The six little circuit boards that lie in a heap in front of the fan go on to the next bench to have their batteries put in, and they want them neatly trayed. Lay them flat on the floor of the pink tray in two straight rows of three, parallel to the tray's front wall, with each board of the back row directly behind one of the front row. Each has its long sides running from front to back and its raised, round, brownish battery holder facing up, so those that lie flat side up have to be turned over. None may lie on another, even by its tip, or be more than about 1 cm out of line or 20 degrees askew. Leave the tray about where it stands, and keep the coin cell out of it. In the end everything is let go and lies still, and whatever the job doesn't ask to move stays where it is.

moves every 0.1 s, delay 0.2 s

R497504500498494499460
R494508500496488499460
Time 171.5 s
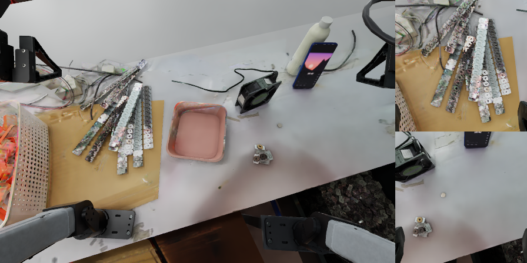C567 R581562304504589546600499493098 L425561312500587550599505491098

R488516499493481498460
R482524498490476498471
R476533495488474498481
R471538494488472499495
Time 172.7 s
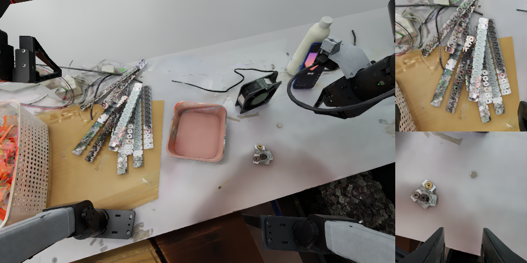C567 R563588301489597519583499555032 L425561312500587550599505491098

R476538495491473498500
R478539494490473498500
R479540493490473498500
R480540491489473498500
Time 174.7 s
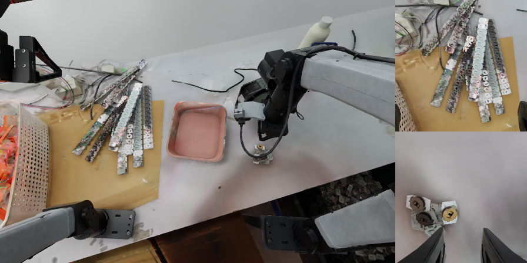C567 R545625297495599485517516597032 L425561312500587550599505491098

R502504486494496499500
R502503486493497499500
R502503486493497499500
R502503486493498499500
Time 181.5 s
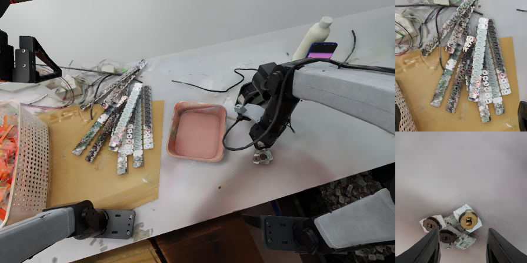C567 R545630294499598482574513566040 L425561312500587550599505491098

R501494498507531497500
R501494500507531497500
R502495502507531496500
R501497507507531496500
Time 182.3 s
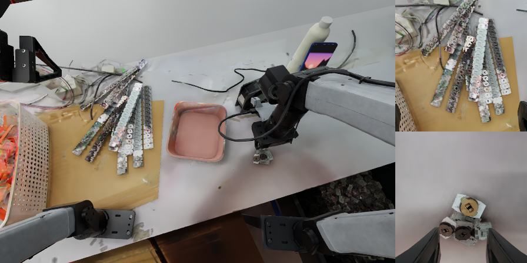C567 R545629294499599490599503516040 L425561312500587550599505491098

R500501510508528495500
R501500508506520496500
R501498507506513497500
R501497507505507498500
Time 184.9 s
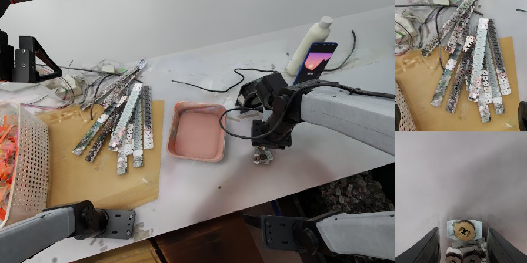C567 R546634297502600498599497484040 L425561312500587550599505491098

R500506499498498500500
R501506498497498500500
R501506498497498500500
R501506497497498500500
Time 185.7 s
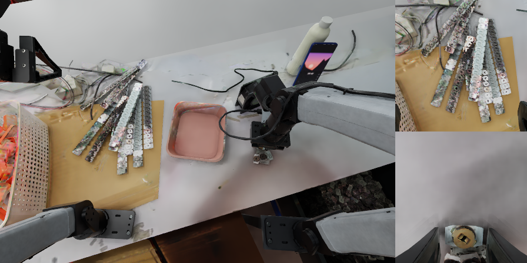C567 R546636297503600496599497486040 L425561312500587550599505491098

hold
hold
hold
R500500500500500500488
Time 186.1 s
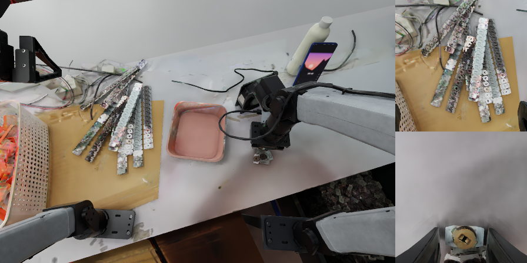C567 R546636297502600496599497486040 L425561312500587550599505491098

R500500500500500500488
R500500500500500500493
hold
hold
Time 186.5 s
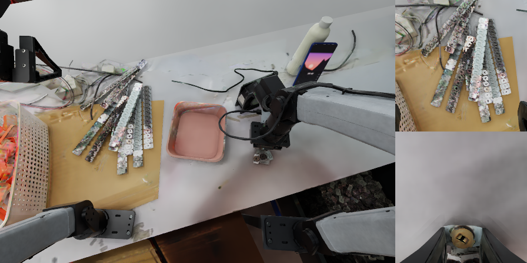C567 R546636297502600496599497486030 L425561312500587550599505491098

hold
R500494501500500500494
R500489501500500500494
R497479502501494501495
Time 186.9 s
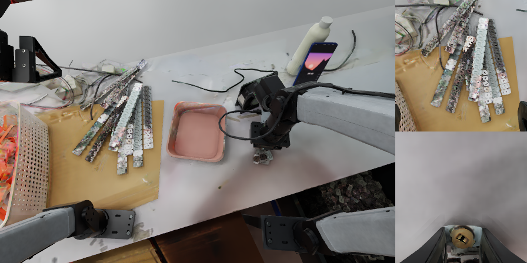C567 R546636297502600496599497486029 L425561312500587550599505491098

R495469504503488502505
R489461506505481503500
R485456507506477504500
R479458506506474504500
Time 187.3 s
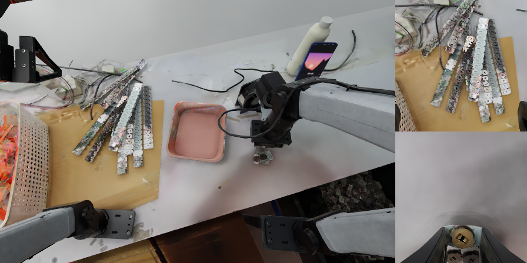C567 R545631298501600497600498494029 L425561312500587550599505491098

R477462505505474504500
R475467504504473504500
R474470505505473504500
R472475506505473505500
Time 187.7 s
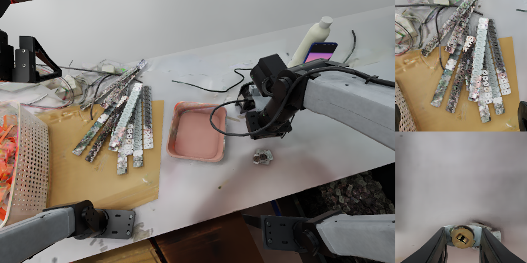C567 R538620301498600503598502520029 L425561312500587550599505491098

R472480506505473505500
R471485507504473505500
R470488508504473504500
R469492509504473504500
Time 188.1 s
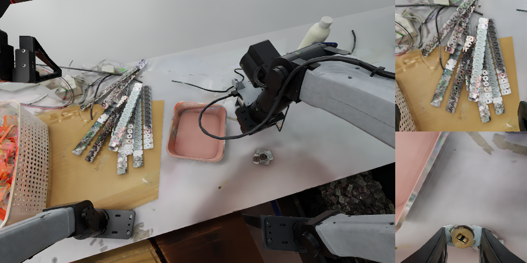C567 R529614302492599508589504545029 L425561312500587550599505491098

R468493509505473505500
R469497509505473505500
R468499510506473506500
R467503512507472507500
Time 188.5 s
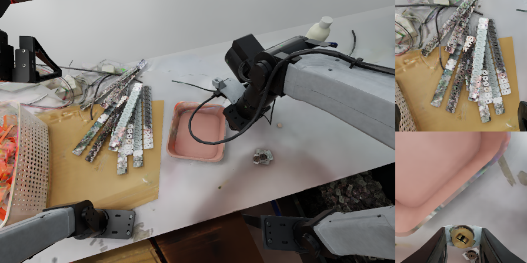C567 R521614303487599507574505567029 L425561312500587550599505491098

R467505513508472507500
R469509513508472508500
R472510512508473508500
R478506510507480507500
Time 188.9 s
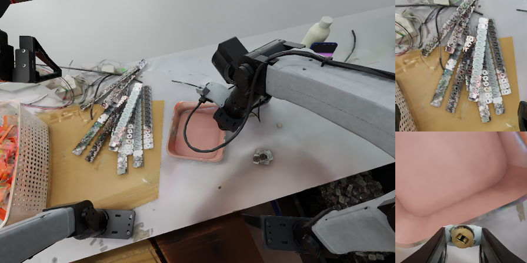C567 R513618304482598506554505584029 L425561312500587550599505491098

R482507507506482506500
R485508505505484506500
R488511503504485505500
R490512501502486504500
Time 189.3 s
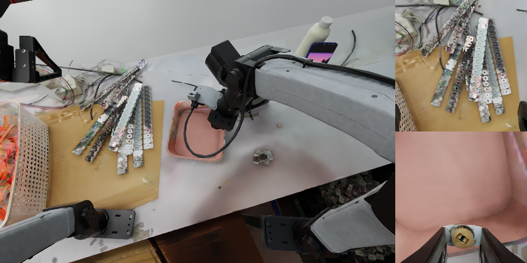C567 R509621307476597507536502593029 L425561312500587550599505491098

R492509500502490503500
R492507500502490504500
R494507500502489504500
R494509499502488504500
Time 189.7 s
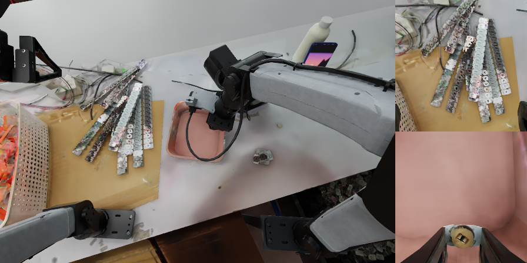C567 R508624307474596507527501596029 L425561312500587550599505491098

R495510499502488504500
R495507499501491503500
R495503500501494503500
R496500501500497503500
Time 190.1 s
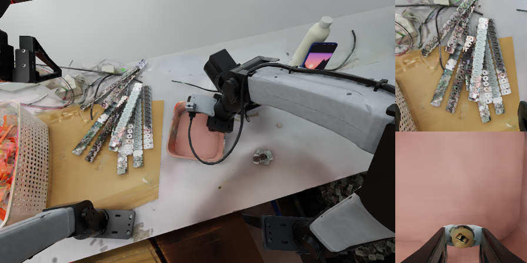C567 R508627306472596505516500599029 L425561312500587550599505491098

R496500500500498503500
R497500500
R497500500
hold
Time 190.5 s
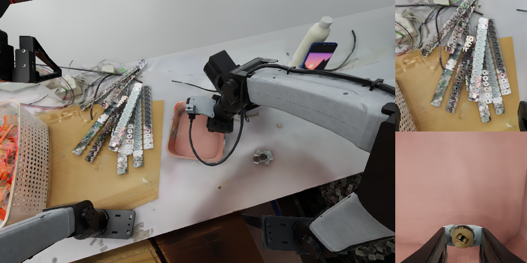C567 R507627306470595505513499599029 L425561312500587550599505491098

hold
hold
hold
hold
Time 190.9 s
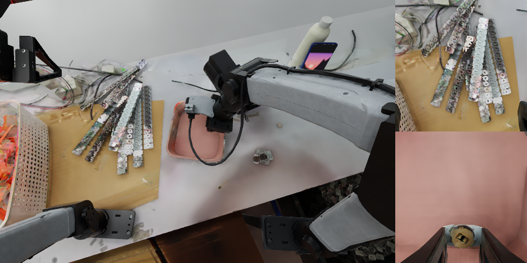C567 R507626306469595505513499599029 L425561312500587550599505491098

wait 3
R502506502500501499500
R503511503
R504514504500502499500
R504513504
R501507505
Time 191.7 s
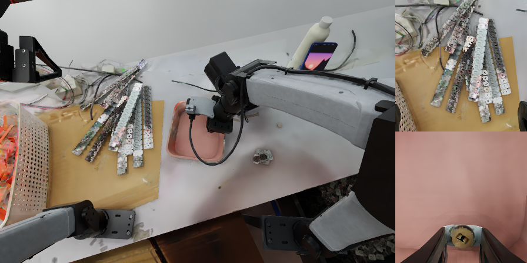C567 R508630306469595504514501599029 L425561312500587550599505491098

R499505505
R498505504
R498505503
R498506501
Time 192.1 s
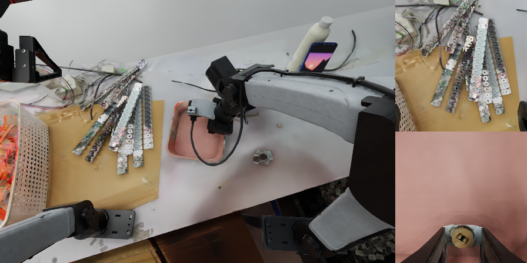C567 R508632307469595504514500599029 L425561312500587550599505491098

R498505501
R497505501
R498504501
R498502501
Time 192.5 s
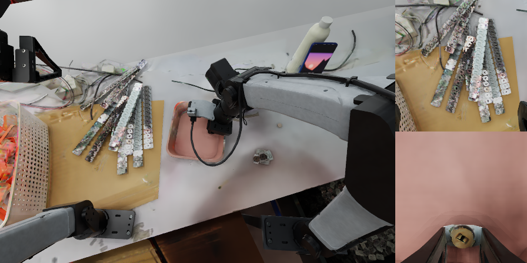C567 R508634307469595504514500599029 L425561312500587550599505491098

hold
hold
hold
R499500500501501499514
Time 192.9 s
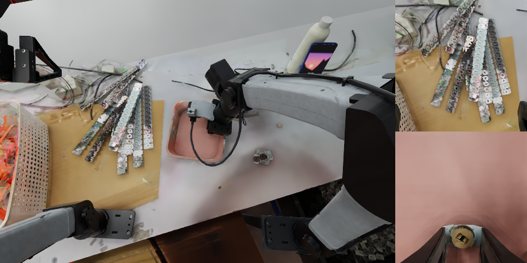C567 R507634307469595504514500599029 L425561312500587550599505491098

R499500500501501499511
R500500500500501499507
hold
hold
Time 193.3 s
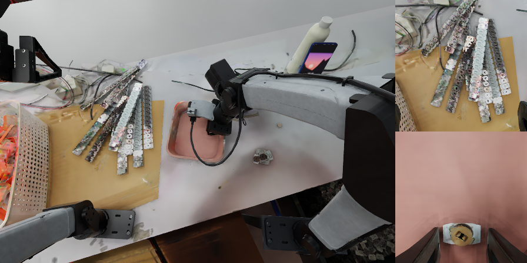C567 R508634307469595505515500599040 L425561312500587550599505491098

hold
R500492500
R501484500
R506468498501498497500
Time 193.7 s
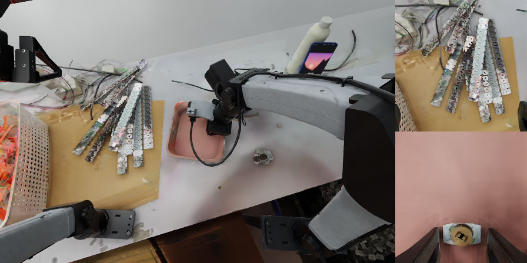C567 R507635307470595505515500599040 L425561312500587550599505491098

R511453496501496495500
R526443488502493493500
R539439479503491492500
R547453472501490492494
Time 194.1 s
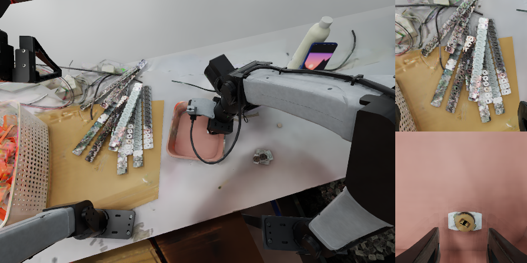C567 R509627306474596504514500599040 L425561312500587550599505491098

R550469471500491491494
R551484470498492490500
R537493476498493492500
R535495478499493494500
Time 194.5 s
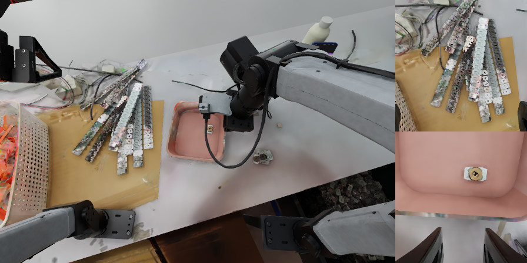C567 R522615299481598504507497600035 L425561312500587550599505491098

R537497479500492494500
R544499475500492493500
R532497482501493495500
R529503483501492495500
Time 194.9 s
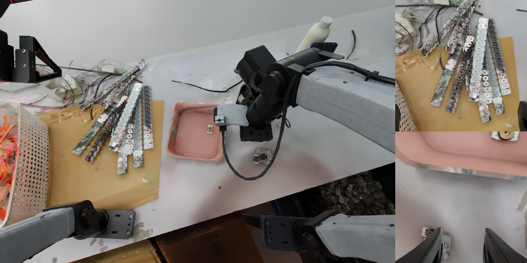C567 R533616292487599501503499600035 L425561312500587550599505491098

R527509485501492495500
R530512484501493495500
R526509489503494496500
R518503495504494498500
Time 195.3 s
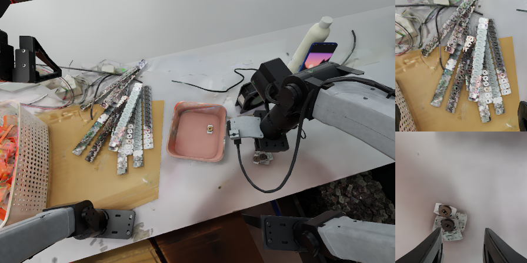C567 R542620286493600498498502600035 L425561312500587550599505491098

R512504499504494498500
R508506500503494498500
R507507499502495498500
R506506499502496498500
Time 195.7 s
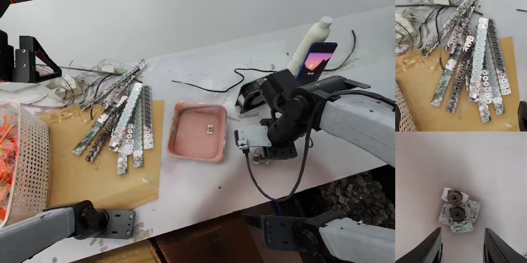C567 R546623284496600499494501600035 L425561312500587550599505491098

R506506500502496499500
R506506500502496499500
R506507499501496498500
R505505500501497498500
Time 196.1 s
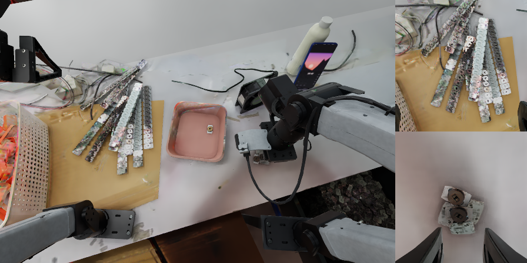C567 R547626283498600500492500600035 L425561312500587550599505491098

R504503500501497499500
R503502499
R503501498
R503500498
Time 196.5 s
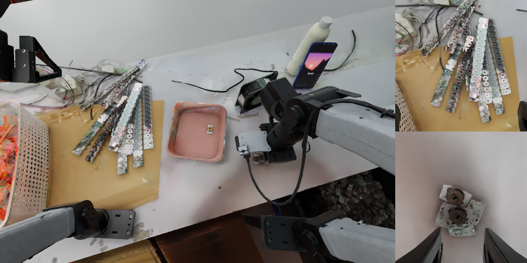C567 R548627283499600501491499600035 L425561312500587550599505491098

R503500499
R503499499
R503499499
R502499499
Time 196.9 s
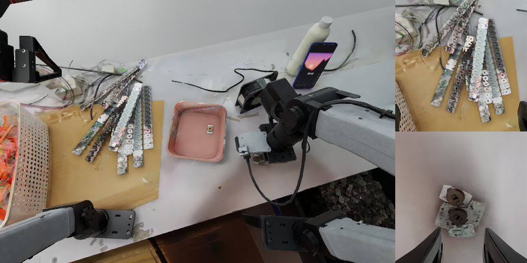C567 R548628283499600501489499599035 L425561312500587550599505491098

R502499498
R501499499
hold
hold
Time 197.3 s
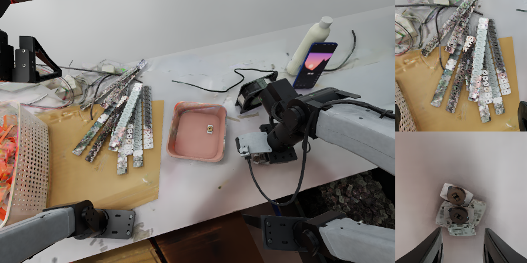C567 R548628283499600501488499599035 L425561312500587550599505491098

hold
hold
hold
hold
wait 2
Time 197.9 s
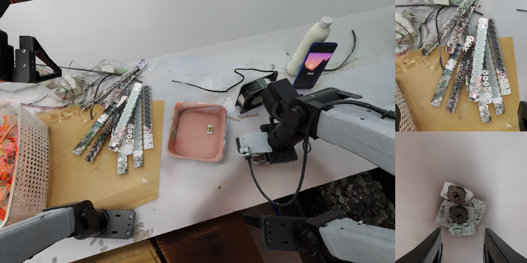C567 R548627283499600501488499599035 L425561312500587550599505491098

hold
R500505499500503500492
R500509498500505500492
R500513497500507500495
R499511499501506500500
R498510502502505500500
R497510504502503500500
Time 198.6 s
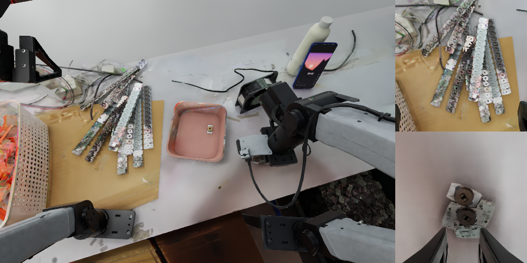C567 R549630281500600499492501600027 L425561312500587550599505491098

R497510504
R497510503
R498511502
R498512502
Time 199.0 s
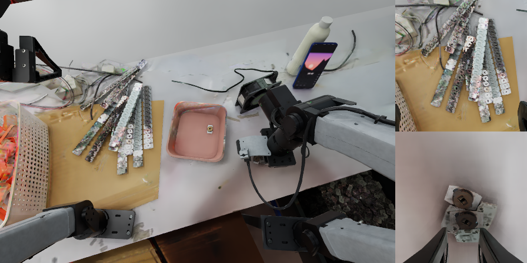C567 R549631282500600501494499600027 L425561312500587550599505491098

R498510502
R498508502
R498507502
R498506501
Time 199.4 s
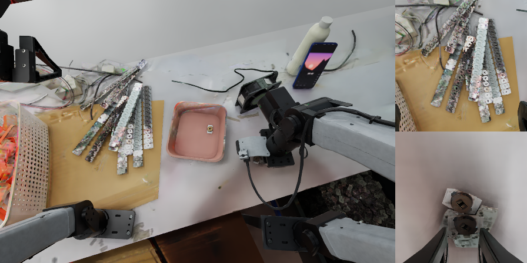C567 R549633282500600501494499600027 L425561312500587550599505491098

R498506500
R498506500
R499505500
R499503500
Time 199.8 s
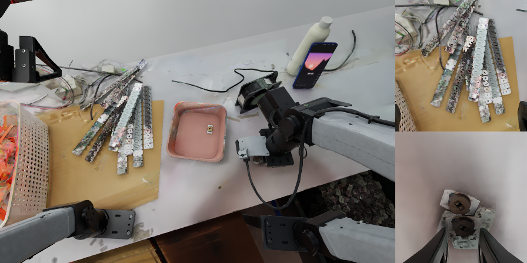C567 R549633282500600501494499600027 L425561312500587550599505491098

R498501501
R499500500
hold
hold
